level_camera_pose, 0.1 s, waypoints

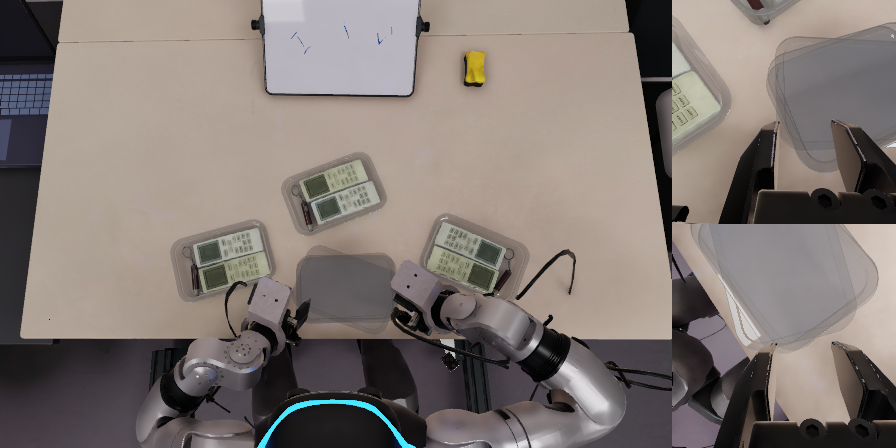R 94 788 32, -49 86 16, 55 16 82, 35. L -82 789 40, 36 74 57, 91 -14 -39, 36. Camera 846, -2 98 21, 100 2 0
R524697258451586516555516582035 L479697260536574557591486461036

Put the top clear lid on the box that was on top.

R524697258451586517555515582037 L479697260535574557591486461036
